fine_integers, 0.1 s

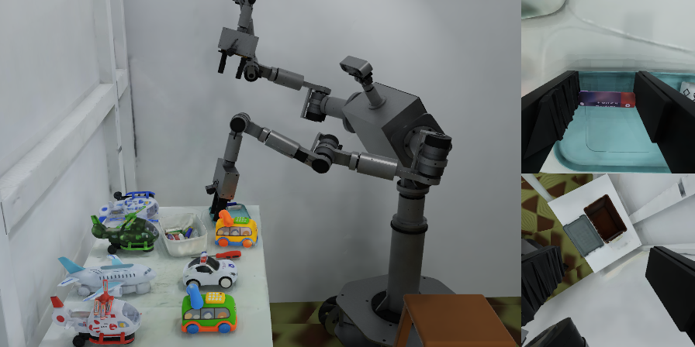R 416 -404 373, 31 3 -95, 65 -73 19, 72. L 632 150 31, 25 -2 -97, -11 -99 -1, 49. Camera 1057 1743 766, -32 -88 -34, -94 34 0
41620,-40436,37259,28084,11096,4600,7188,63233,15006,3140,31043,-1776,3898,4928

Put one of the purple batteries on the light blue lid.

41620,-40436,37260,28090,11080,4571,7188,63111,14987,2257,30972,-1918,3815,4381
